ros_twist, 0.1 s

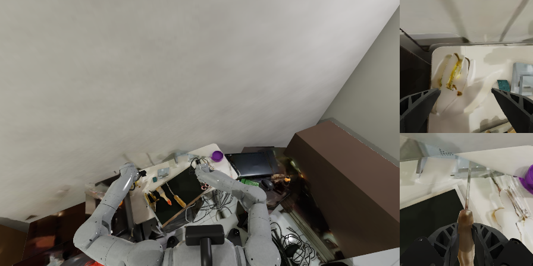R 577 15 82, 55 13 -82, 22 -98 -1, 17. L 517 440 120, 41 15 -90, 35 -94 0, 73. Camera -69 16 1169, 69 -2 -72, -3 -100 0

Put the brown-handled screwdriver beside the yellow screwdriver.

right_twist: {linear: {x: -0.231, y: 0.119, z: 0.004}, angular: {x: -0.02, y: 0.04, z: 0.77}}
right_gripper: {position: 0.000}
left_twist: {linear: {x: 0.000, y: 0.000, z: 0.000}, angular: {x: 0.00, y: 0.00, z: 0.00}}
left_gripper: {position: 0.073}
